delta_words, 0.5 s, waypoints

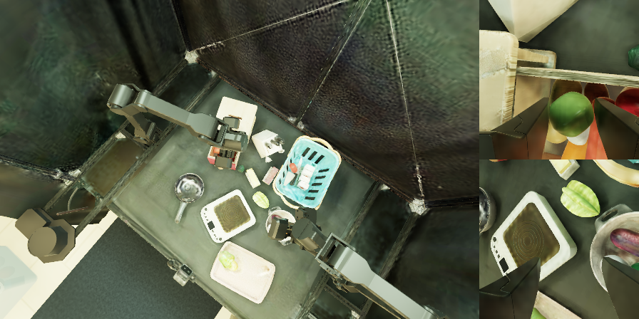R 139 800 1, -46 81 37, 84 54 -12, 43. L -22 872 295, 32 93 17, -18 23 -95, 29. Camera 971, 0 96 26, 100 0 0

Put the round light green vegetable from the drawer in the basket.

R left 40 up 69 away 65 tipaway 9 cw 12 tipleft 38 open 3 L right 7 up 80 near 34 tipnear 14 cw 5 tipright 19 close 5
